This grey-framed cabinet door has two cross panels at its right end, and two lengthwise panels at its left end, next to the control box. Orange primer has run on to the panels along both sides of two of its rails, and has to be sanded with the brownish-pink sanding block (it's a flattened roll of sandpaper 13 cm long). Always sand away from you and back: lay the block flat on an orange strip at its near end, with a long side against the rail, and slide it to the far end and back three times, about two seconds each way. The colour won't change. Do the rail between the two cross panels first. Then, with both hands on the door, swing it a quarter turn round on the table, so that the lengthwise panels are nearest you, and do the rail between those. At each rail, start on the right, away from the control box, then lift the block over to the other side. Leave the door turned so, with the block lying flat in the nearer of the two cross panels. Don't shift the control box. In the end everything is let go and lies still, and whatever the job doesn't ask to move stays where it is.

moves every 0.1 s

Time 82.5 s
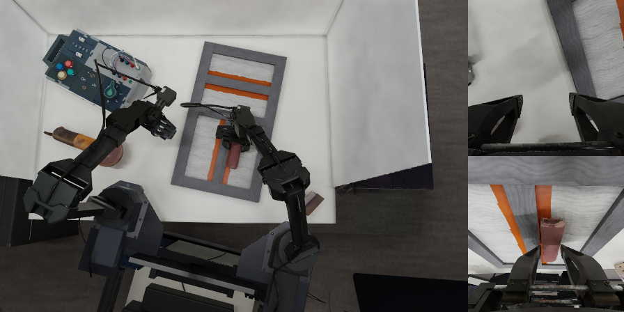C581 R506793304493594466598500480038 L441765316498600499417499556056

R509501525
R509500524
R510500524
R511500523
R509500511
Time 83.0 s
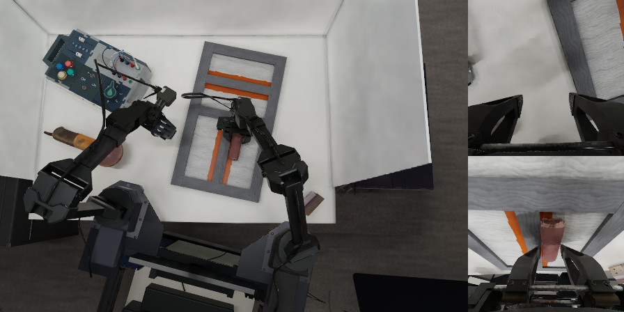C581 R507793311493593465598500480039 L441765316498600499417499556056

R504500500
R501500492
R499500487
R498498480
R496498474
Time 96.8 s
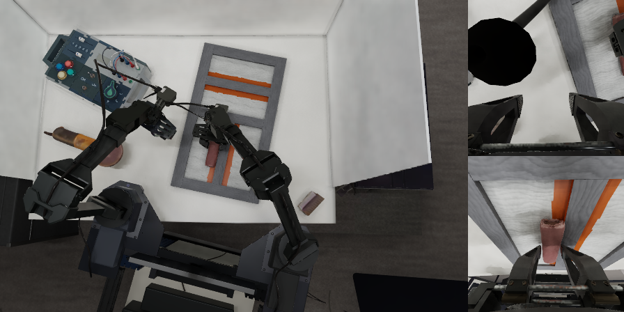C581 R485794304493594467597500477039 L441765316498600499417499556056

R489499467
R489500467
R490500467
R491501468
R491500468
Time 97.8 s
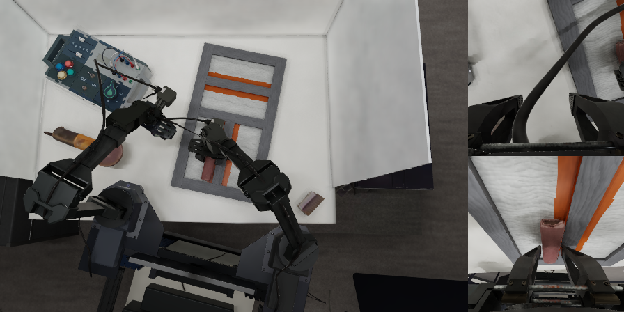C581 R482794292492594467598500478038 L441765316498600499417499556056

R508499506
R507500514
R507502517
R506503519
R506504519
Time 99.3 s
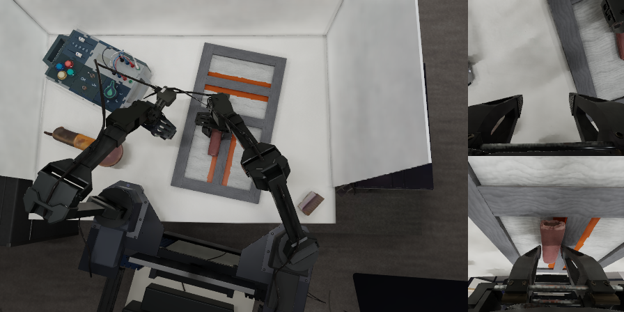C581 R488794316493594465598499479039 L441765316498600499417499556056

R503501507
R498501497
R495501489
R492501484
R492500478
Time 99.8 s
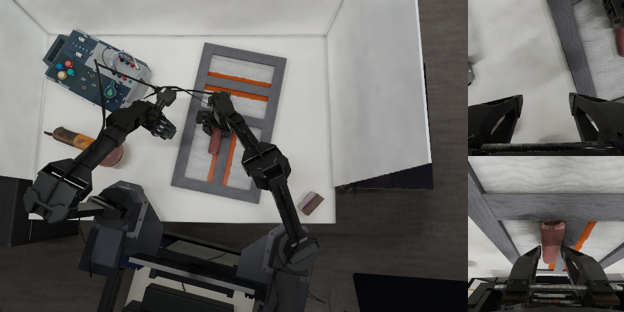C581 R488794317492594468598500478038 L441765316498600499417499556056

R490499472
R488498466
R488497464
R488497465
R489497465
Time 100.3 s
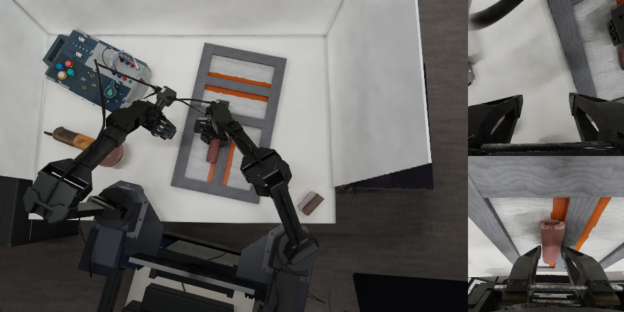C581 R486794308493594467597500478039 L441765316498600499417499556056

R489496466
R489496466
R489496468
R490495470
R492497477
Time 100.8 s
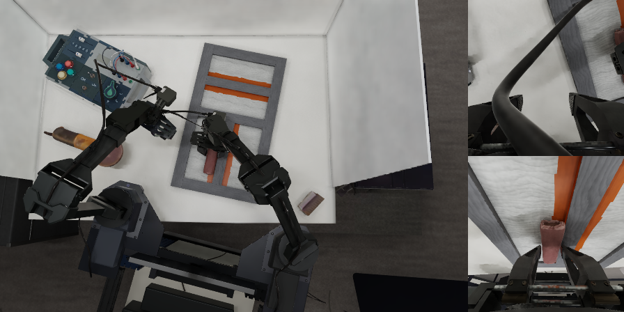C581 R484794298493594466598499478039 L441765316498600499417499556056

R494497480
R494497482
R494497481
R494498481
R494497482
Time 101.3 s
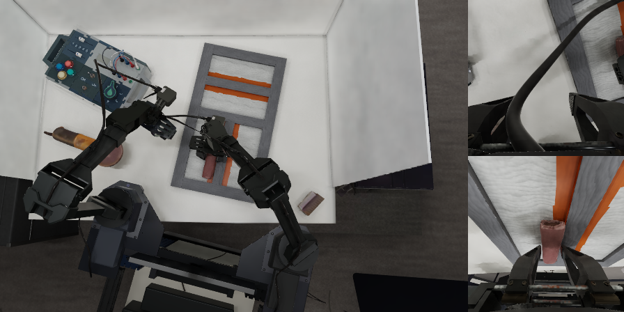C581 R483794294493594467598500478039 L441765316498600499417499556056

R494496482
R494496482
R495496483
R495496486
R496496489
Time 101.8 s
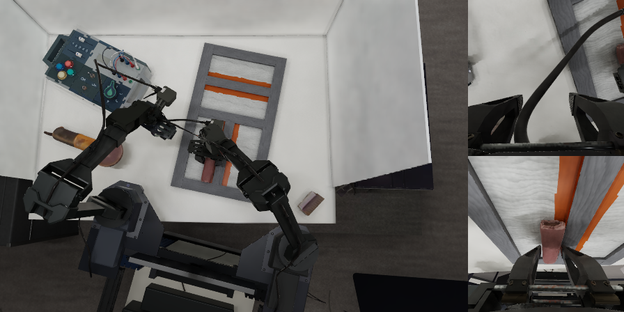C581 R482794291493594466598499478038 L441765316498600499417499556056

R497497491
R498496492
R500500500
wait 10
R501490505501501500490
R501480510
R504480518501509500490
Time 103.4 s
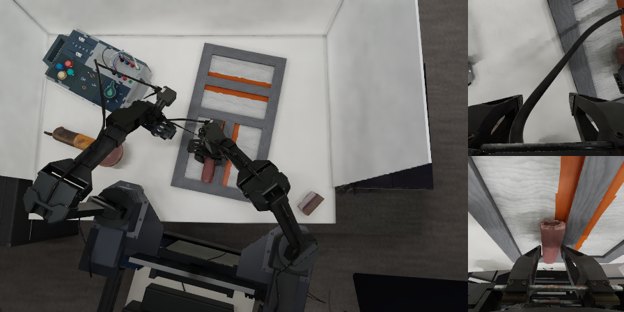C581 R482792292494593465598498478038 L441765316498600499417499556056

R507482526501518501490
R511487532502524501490
R513489535502525501490
R513490535502524501490
R512490535502524501490
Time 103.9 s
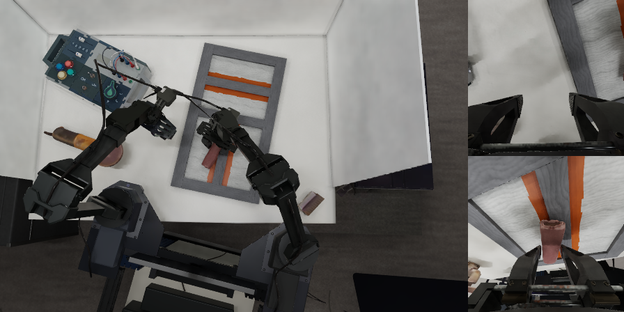C581 R487789304483594469585498448038 L441765316498600499417499556056

R512492534502524501490
R513494533501524501490
R513496532501524501490
R514497533501525500490
R514498532500525500490
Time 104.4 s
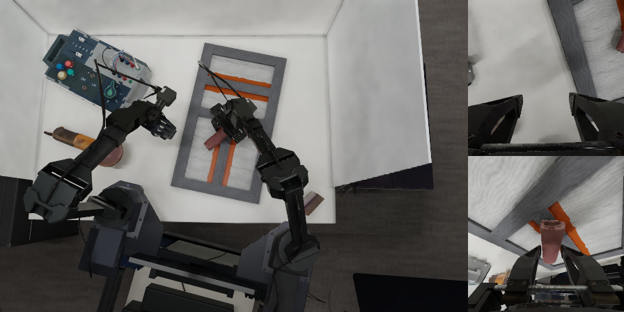C581 R493788317473594478561499421038 L441765316498600499417499556056

R514498532500524501490
R514498532500524501490
R514498532501524500490
R515498533501524500490
R514498533501524500490
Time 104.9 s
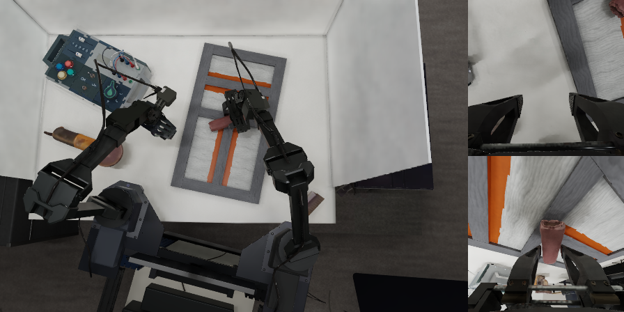C581 R499787330467594489529499404038 L441765316498600499417499556056

R515498533500524500490
R515497533501524500490
R515497532501524501490
R515497532501523501490
R510497522501516500490
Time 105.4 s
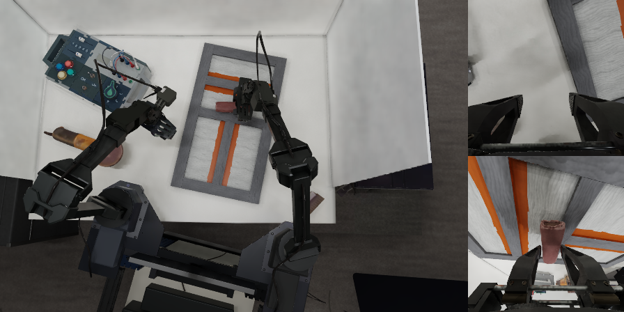C581 R504787343464593501495499400038 L441765316498600499417499556056

R509500519501514500490
R507502518501514500490
R507503516500512500490
R506505511501507500490
R505507506501504500490
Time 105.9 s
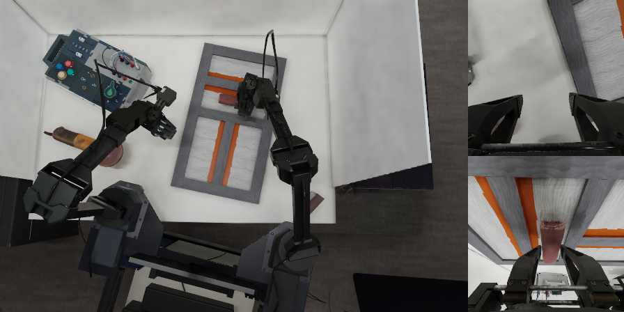C581 R507789348465593506480499402038 L441765316498600499417499556056

R502507505
R502507503
R502507502
R502506503
R502506504
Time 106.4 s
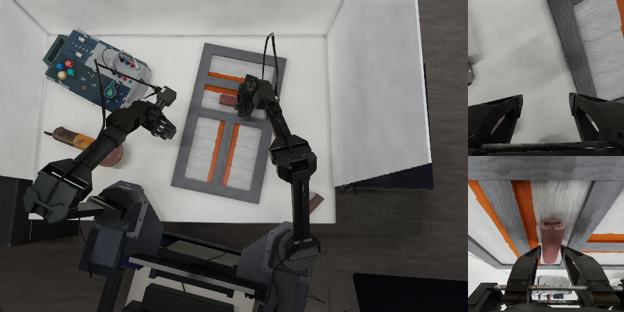C581 R507793349465594506479499402038 L441765316498600499417499556056

R502503504
R501500503
R502498503
R502498503
R502498503
R502498502
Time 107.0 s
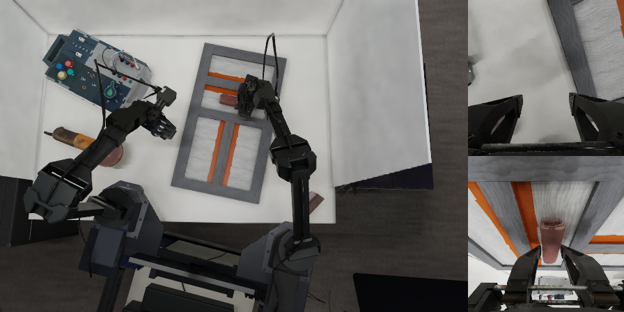C581 R507794349465593507478499402038 L441765316498600499417499556056

hold
hold
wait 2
R500499500500500500516
R499499501500500500516
R500499501500500500514
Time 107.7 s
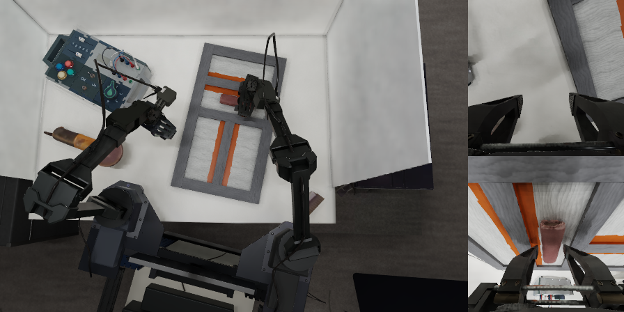C581 R507794350465593507478499402051 L441765316498600499417499556056

R500499500
hold
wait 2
R500490500
R500480500
R500466499
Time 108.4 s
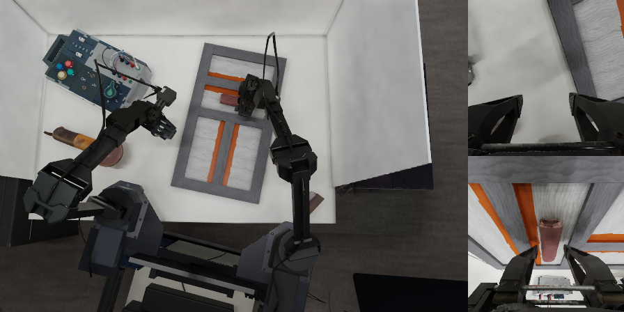C581 R507791349465594506478498402053 L441765316498600499417499556056

R501457498
R504453490
R507454480
R510455474
R512455471
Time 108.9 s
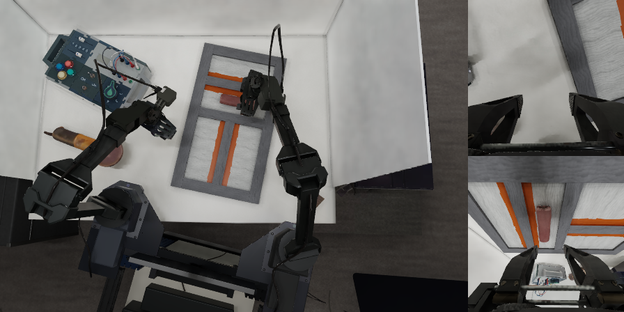C581 R509771343465593508479500402053 L441765316498600499417499556056

R509471480
R505487489
R503500494
R502502496
R502501497
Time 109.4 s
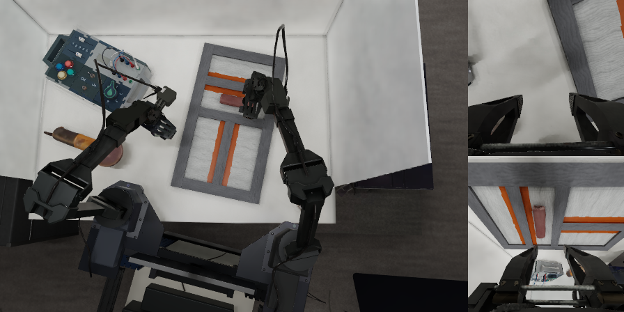C581 R511766340465593508479500402053 L441765316498600499417499556056

R502500498
hold
hold
hold
hold
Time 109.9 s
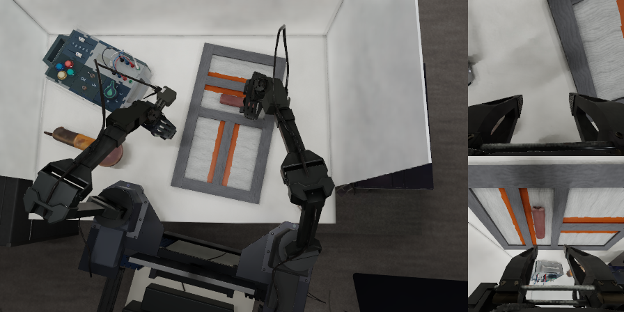C581 R511766340465593507478499402053 L441765316498600499417499556056

hold
hold
hold
hold
hold
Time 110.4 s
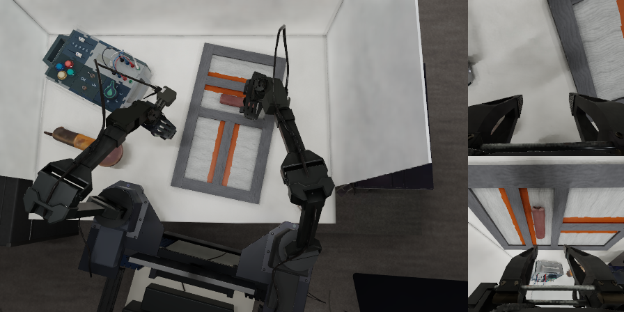C581 R511766340465593507478499402053 L441765316498600499417499556056

hold
hold
hold
hold
hold
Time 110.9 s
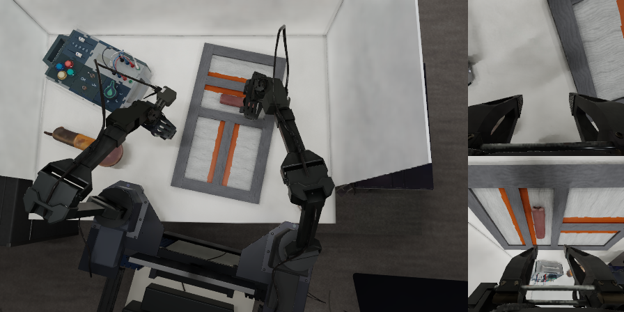C581 R511766340465593507478499402053 L441765316498600499417499556056

hold
hold
hold
hold
hold
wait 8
done
